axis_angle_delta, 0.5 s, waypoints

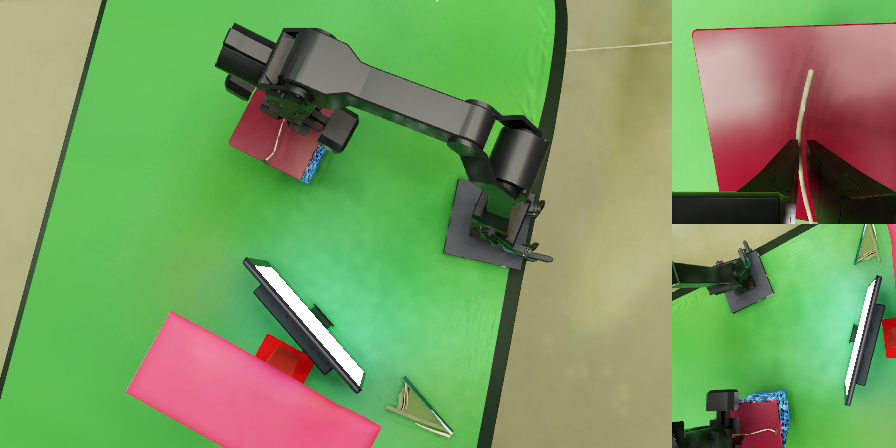R 377 -73 184, 20 -3 -98, -94 27 -20, 3. Camera 253 146 1005, 2 -9 -100, -98 -21 0

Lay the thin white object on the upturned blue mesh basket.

position: 0.3 -0.5 -0.8; rotation: 0.61 -0.60 0.51 0.2; gripper: 0.0
